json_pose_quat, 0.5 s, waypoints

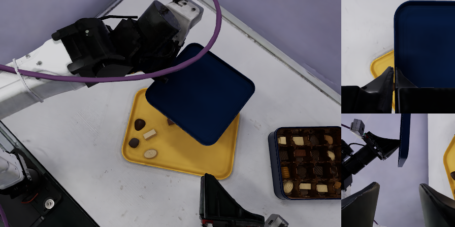R 308 -42 209, 77 64 -2, -2 -1 -100, 56. L 439 193 211, 64 2 -77, 7 -100 3, 2. Camera 247 -6 762, 19 20 -96, 68 -73 -2
{"right": {"position": [0.308, -0.042, 0.209], "rotation": [0.633, -0.645, 0.306, -0.297], "gripper": 0.056}, "left": {"position": [0.439, 0.193, 0.211], "rotation": [0.001, 0.939, 0.038, 0.342], "gripper": 0.002}}

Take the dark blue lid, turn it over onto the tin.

{"right": {"rotation": [0.634, -0.646, 0.305, -0.297]}, "left": {"position": [0.441, 0.189, 0.229], "rotation": [0.020, 0.930, 0.032, 0.364], "gripper": 0.000}}
